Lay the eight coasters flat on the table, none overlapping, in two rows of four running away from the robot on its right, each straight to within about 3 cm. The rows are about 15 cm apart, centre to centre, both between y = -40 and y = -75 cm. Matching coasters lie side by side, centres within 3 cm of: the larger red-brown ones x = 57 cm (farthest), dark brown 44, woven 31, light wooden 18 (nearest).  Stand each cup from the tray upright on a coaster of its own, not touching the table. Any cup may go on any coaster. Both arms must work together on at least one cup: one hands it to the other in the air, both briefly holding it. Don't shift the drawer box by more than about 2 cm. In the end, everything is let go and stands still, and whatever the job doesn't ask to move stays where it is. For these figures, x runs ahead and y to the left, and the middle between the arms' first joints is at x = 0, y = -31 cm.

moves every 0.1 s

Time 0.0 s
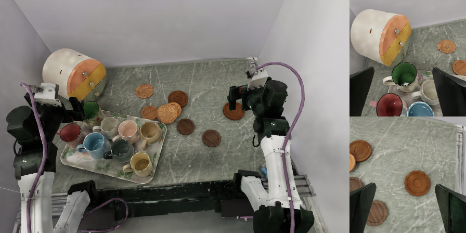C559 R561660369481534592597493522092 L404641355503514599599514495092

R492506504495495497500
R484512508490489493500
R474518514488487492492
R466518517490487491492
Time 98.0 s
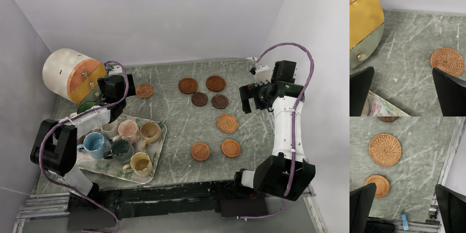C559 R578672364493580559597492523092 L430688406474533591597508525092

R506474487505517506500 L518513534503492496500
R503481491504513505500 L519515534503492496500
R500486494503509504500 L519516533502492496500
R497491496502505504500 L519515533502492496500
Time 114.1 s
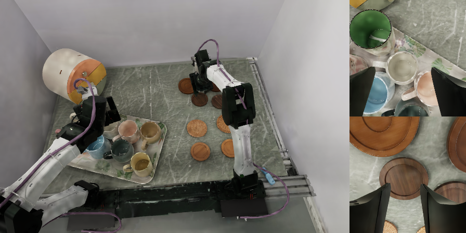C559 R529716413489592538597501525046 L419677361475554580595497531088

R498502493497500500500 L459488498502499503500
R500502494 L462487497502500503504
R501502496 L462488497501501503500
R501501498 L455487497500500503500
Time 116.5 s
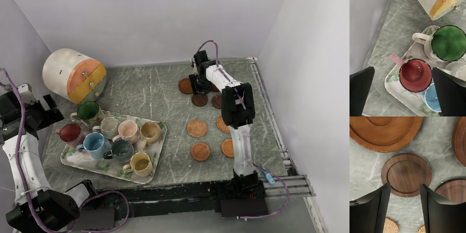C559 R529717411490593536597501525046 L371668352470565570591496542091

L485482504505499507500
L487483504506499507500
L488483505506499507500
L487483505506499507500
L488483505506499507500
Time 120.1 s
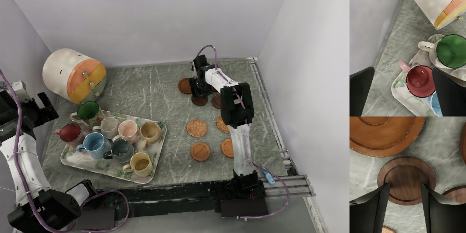C559 R528723411490593536597501525052 L367664353466559573591500542091

R482518476494496500509
R479518469493495500500
R477518464492494500500
R479517463491494500500
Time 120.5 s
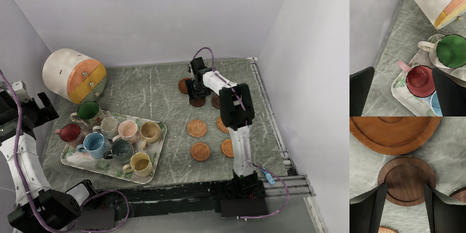C559 R524723408488591539596501528057 L367664353466559573591500542091

R480518462490494500500
R484518464490495499500
R487518465490496499500
R488516465489496499500
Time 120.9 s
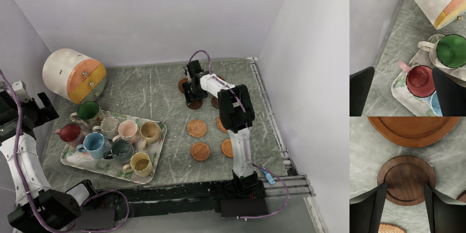C559 R521723405486591539595501532057 L367664353466559573591500542091

R489514464489496499500
R491513464489496499500
R491513464489496499500
R492512466489496499500
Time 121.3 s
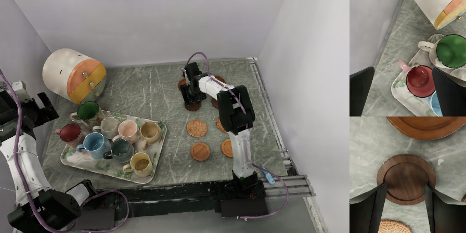C559 R518723402485591538594501534057 L367664353466559573591500542091

R494512470489497499500
R496511472489498499500
R497511473489498499500
R497510473489498499500
R500500500500500500500
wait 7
R499489499502497500500
R499478499504495500500
R491462492506493500500
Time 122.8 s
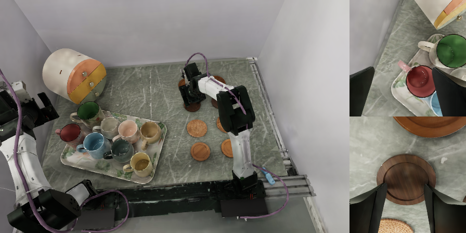C559 R518723401485591538594501535057 L367664353466559573591500542091

R482446485508491499500
R472442478510489500500
R466445475512488499500
R467457471511489499500
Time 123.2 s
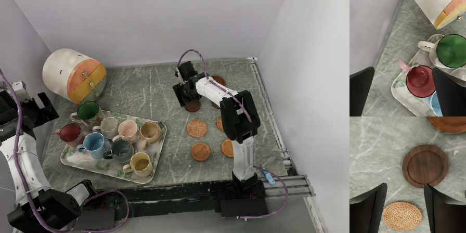C559 R509710394479588543589500545057 L367664353466559573591500542091

R471468472511490497493
R472471476512491498493
R471469479513492498495
R469465481515492499500
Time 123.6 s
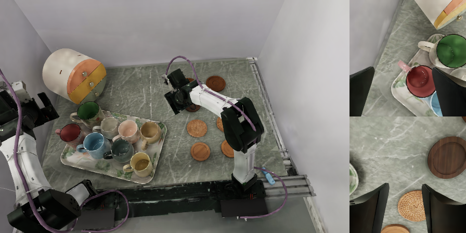C559 R500706382476586544584495555051 L367664353466559573591500542091

R468463482516492500500
R469464481515492501500
R469465481515493501493
R469466481515493501493
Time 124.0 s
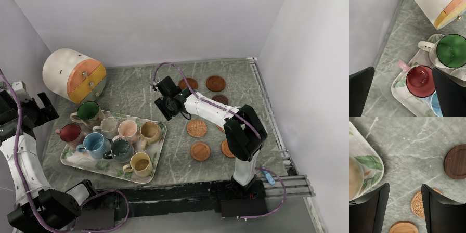C559 R491700375472582549578490562049 L367664353466559573591500542091

R470467481515493501495
R470469480515493501500
R473472483514494501500
R476474486513496501500
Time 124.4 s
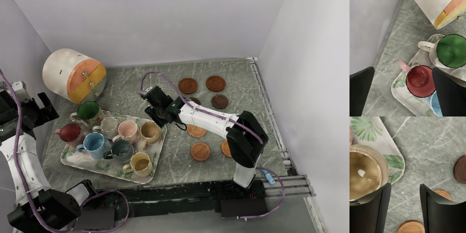C559 R480695364466578553570483570044 L367664353466559573591500542091

R481476490512497502500
R486482494512497502500
R490487498511497502500
R492489500511497502500
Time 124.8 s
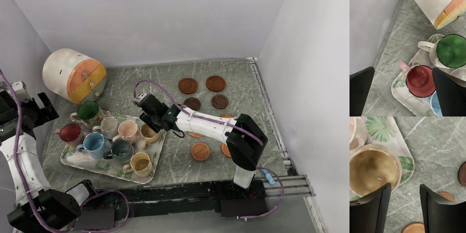C559 R476696360464575555566479572044 L367664353466559573591500542091

R492488502511497503500
R491487503511498503500
R491485502510498504500
R490484503510497504500
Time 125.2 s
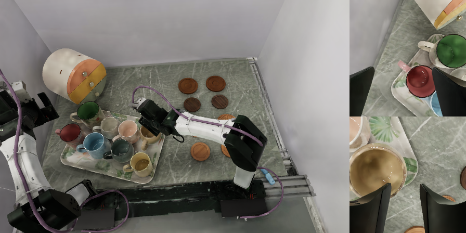C559 R474698358462573557564476573044 L367664353466559573591500542091

R491485503510497504500
R494484504509498503500
R495481505508499503500
R496479506508500503500
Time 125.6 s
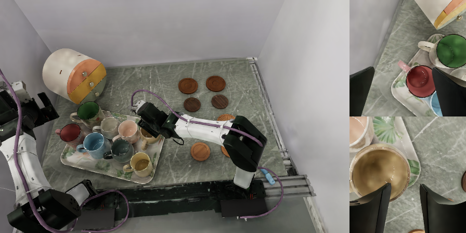C559 R473699358461572557562475574044 L367664353466559573591500542091

R496479506507501503500
R497479505507501503500
R497480505506501503500
R497481505506500504500
